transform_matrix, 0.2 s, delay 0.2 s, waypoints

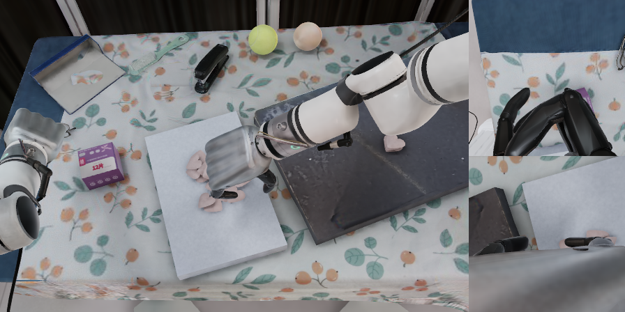R 336 52 84, -18 -23 -96, -10 97 -22, 45, tips -14 91 127, -24 129 141, -27 82 85, -45 82 84, -55 84 62. L 371 417 105, -13 11 -99, 99 -2 -13, 48, tips 31 88 123, 48 129 134, 39 81 78, 58 80 75, 65 81 53. Camera 21 16 740, 50 8 -86, 4 -100 -7
right matrix: -0.979 -0.104 -0.175 0.336 -0.061 0.970 -0.234 0.052 0.194 -0.219 -0.956 0.084; gripper: 0.045; thumb: -0.014 0.091 0.127; index: -0.024 0.129 0.141; middle: -0.027 0.082 0.085; ring: -0.045 0.082 0.084; little: -0.055 0.084 0.062
left matrix: 0.035 0.991 -0.131 0.371 0.994 -0.020 0.111 0.417 0.108 -0.134 -0.985 0.105; gripper: 0.048; thumb: 0.031 0.088 0.123; index: 0.048 0.129 0.134; middle: 0.039 0.081 0.078; ring: 0.058 0.080 0.075; little: 0.065 0.081 0.053

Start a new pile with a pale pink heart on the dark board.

right matrix: -0.979 -0.107 -0.172 0.334 -0.066 0.970 -0.233 0.097 0.192 -0.217 -0.957 0.079; gripper: 0.040; thumb: -0.014 0.091 0.128; index: -0.024 0.130 0.141
left matrix: 0.040 0.990 -0.133 0.371 0.994 -0.026 0.106 0.418 0.101 -0.137 -0.985 0.104; gripper: 0.055; thumb: 0.031 0.089 0.122; index: 0.048 0.128 0.134
